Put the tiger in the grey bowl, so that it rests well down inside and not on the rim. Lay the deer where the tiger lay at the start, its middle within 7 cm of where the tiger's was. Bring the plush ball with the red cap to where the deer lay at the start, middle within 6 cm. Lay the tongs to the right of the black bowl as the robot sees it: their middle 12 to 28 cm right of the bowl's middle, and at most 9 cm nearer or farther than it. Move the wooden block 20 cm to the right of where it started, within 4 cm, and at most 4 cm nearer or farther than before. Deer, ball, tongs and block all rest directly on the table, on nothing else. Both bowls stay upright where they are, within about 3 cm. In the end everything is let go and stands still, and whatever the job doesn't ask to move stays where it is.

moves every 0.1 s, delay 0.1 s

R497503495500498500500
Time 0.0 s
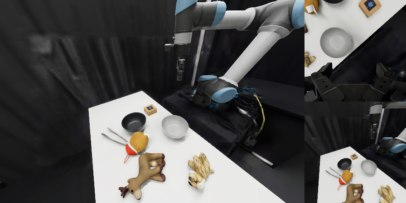C533 R535543375501600502517498599085

R488511480500493500500
R478525457500486500500
R473541432499479500500
R478557410499474500500
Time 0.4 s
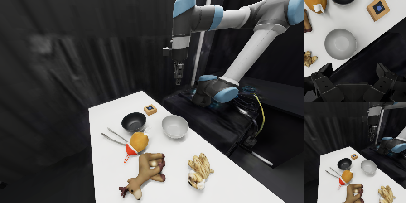C533 R530549366501600502506498600085

R491571392499471500500
R510582382500469500500
R531589383500469500500
R549589393500471500500
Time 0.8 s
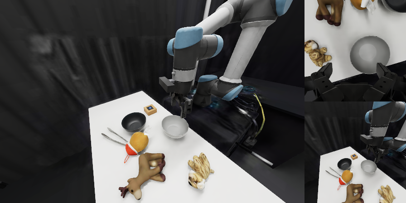C533 R529574327500600501470499596085

R557582412499475499500
R554567435499480499500
R538544462500487499500
R519520484500494500500
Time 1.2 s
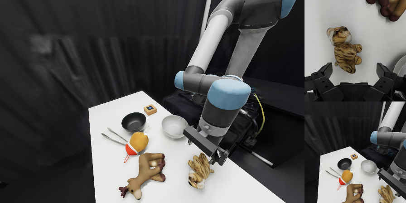C533 R547602297500600500444500583085

R506506496
hold
R502501501
R501501502
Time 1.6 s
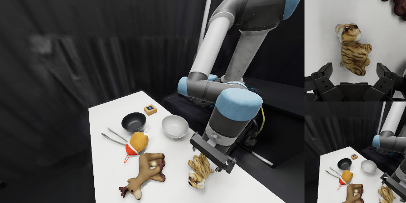C533 R550605295500600499441500581085

R501501502
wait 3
R501506500
R501512500
R501517500501501500500
R502518500
R502518500
R502517500
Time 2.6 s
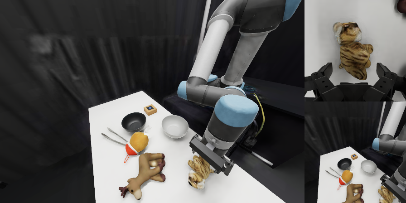C533 R550611295500600500442500581085

R501515500
R501510500
R501510500
R501510501
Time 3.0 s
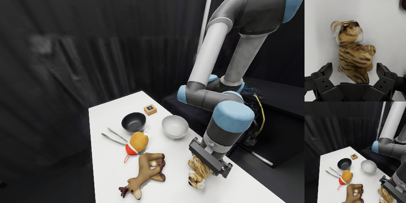C533 R550614294500600500442500581085

R501512501
R501511501
R500510500
R500509500
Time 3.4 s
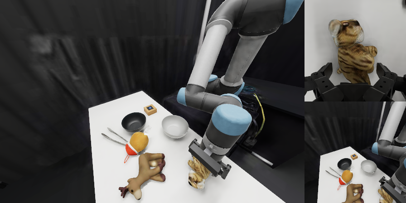C533 R550617294500600500442500581085

R500508501
R500508501
R501507501
R500507500
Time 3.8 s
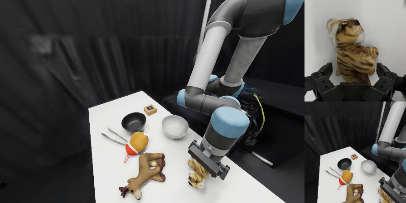C533 R550619294500600500442500581085

R500506500
R500506501
R500505501
R500505501
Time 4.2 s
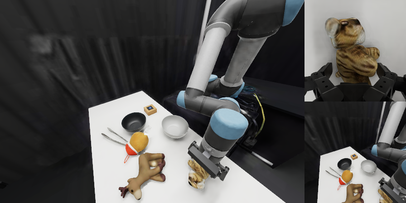C533 R550621294500600500442500581085

R500505500
R500505500
R500505501
R500505501
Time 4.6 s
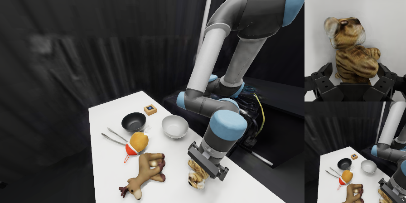C533 R550622294500600500442500581085

R500504501
R500505500
R500505500
R500505500
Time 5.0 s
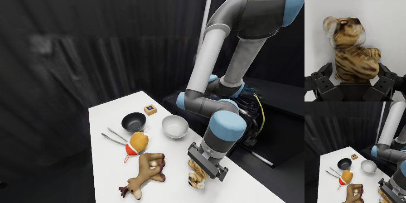C533 R550623294500600500442500581085

R500504501
R500503501
R500503501
R500502500
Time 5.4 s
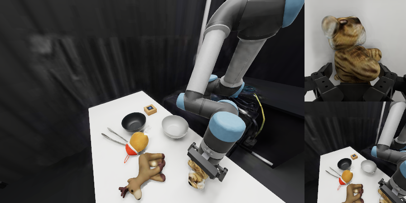C533 R550624294500600500442500581085

hold
hold
hold
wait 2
R500500500500501500460
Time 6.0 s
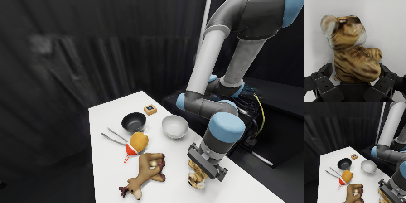C533 R551624295500600500442500581085

R500500500500501500460
R500500500499500500460
R500500500500500500460
R500500500500500500460
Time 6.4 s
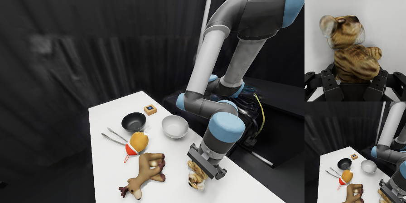C533 R550624295500600500442500581063

R500499500500500500460
R500500500499500500460
hold
hold
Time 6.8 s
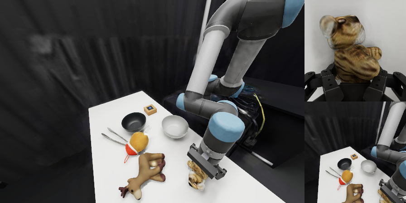C533 R550624294500600500442500582062

hold
hold
R500493500
R500487500
R500483500
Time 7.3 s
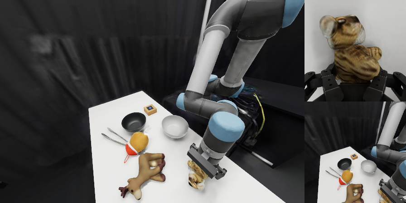C533 R551623295500600500442500582062

R499483499
R499482499
R499484498
R499484498
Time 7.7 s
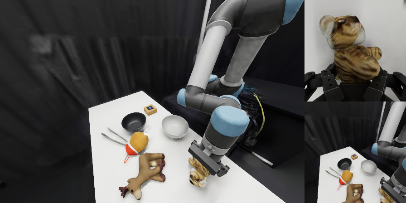C533 R551618295500600500442500582062

R498484498
R498481498
R499481498
R499481498
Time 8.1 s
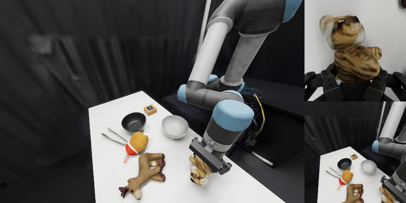C533 R551613295500600500442500582062

R499484498
R499490498
R499495498
R499498498
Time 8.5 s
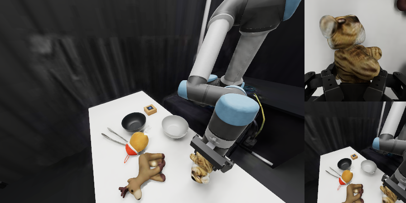C533 R551609295500600500442500582062

R499498498
R499498498
R499498498
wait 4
R495498508
R482492530
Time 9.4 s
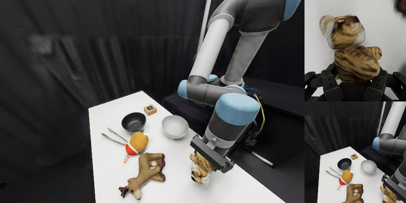C533 R550608295500600500442500582062

R467485561
R460481589
R464483605
R475487608
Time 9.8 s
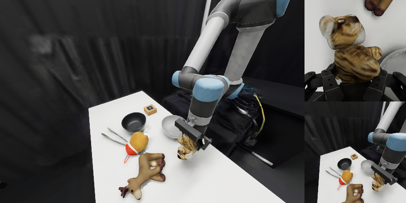C533 R537602322500600499442500582062

R488493599
R498497579
R503501551
R503502523
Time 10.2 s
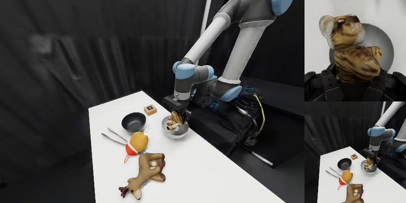C533 R534599349500600499442500582061

R503503507
R502502501
R502502501
R502502501
R501502501
R501502501
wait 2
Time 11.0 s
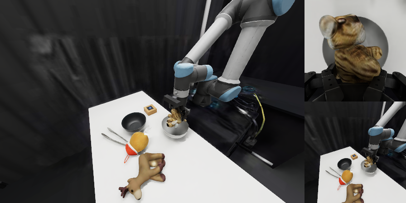C533 R534600353500600499442500582061

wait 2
R500506500
R500512500
R500517500
R500517500
R501516500
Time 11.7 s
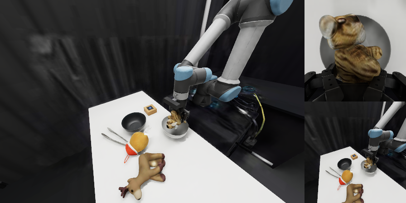C533 R534604353500600499442500582061

R501515500
R501514501
R500510500
R501509500
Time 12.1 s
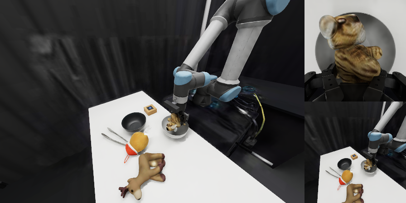C533 R534609353500600499442500582061

R500508500
R501510500
R500509500
R501509500
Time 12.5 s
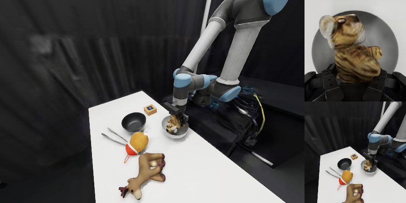C533 R534612353500600499442500582061

R500507500
R501507500
R501506500
R501506500
